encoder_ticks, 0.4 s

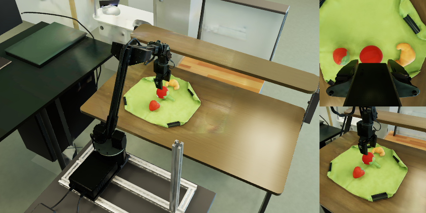R joints 6 31 -2 -1 62 -84, 385 35 77, -2 0 -100, 100 2 -2, 56. Camera -438 -429 858, 62 36 -70, 50 -86 0
2119,2395,2021,2035,2749,1088,56

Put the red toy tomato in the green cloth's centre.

2119,2363,1992,2036,2808,1088,56
